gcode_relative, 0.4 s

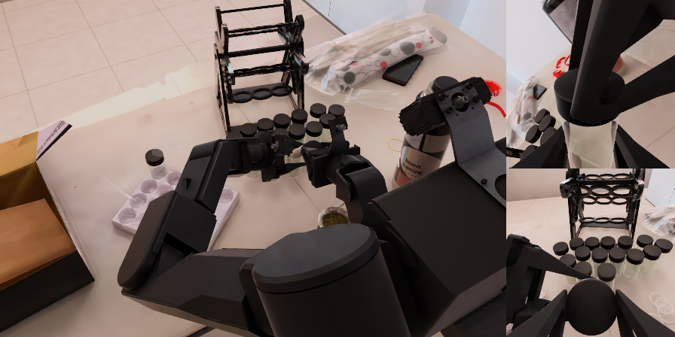R 377 -63 224, 94 -6 -35, -9 -99 -7, 43. L 406 -56 184, -19 -95 -25, -79 30 -54, 37. Camera -118 344 897, 58 -30 -76, -47 -88 0

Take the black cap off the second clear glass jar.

T1 G91 G1 X0.0 Y0.1 Z0.0 A-9.5 B1.1 C13.9 S0.0
T2 G91 G1 X0.3 Y0.6 Z-1.1 A0.0 B0.0 C0.0 S0.0
